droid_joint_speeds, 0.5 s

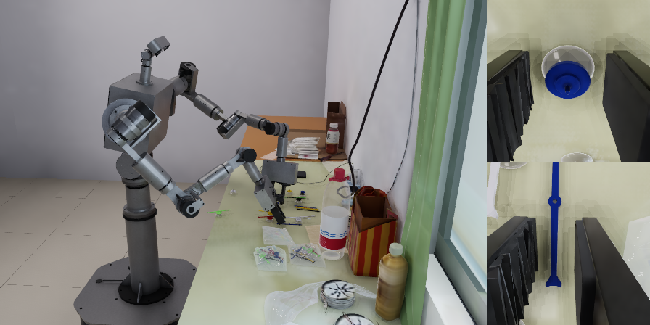R joints 147 -96 -91 -79 -6 92 28, 500 -154 25, 50 -1 -87, 0 -100 1, 19. L joints 3 103 -58 -29 -48 83 -125, 478 18 24, -7 -25 -97, 96 -26 0, 35. Camera 525 -1777 843, -10 93 -34, 99 10 0

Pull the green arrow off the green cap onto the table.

[-0.08, -0.06, -0.07, -0.48, 0.01, 0.41, -0.09, 0.52, -0.04, -0.03, 0.00, -0.11, -0.02, 0.12, -0.06, 0.41]
